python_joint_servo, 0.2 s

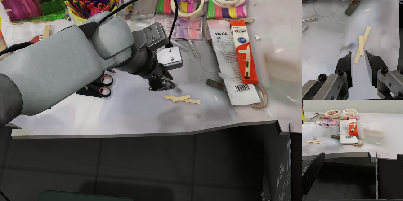R joints -102 77 34 126 13 -11 -5, 413 -206 138, 94 16 -30, 15 -99 -3, 100. L joints -35 -68 101 -65 -79 22 34, 624 55 90, 15 -39 -91, -94 -35 0, 18. Camera 153 58 1113, 38 3 -92, 9 -100 0
right.servo_j([-1.785, 1.348, 0.599, 2.197, 0.227, -0.184, -0.092])
right.gripper.move(0.100)
left.servo_j([-0.609, -1.183, 1.757, -1.133, -1.382, 0.386, 0.588])
left.gripper.move(0.018)

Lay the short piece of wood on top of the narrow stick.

left.servo_j([-0.609, -1.185, 1.762, -1.133, -1.380, 0.390, 0.593])
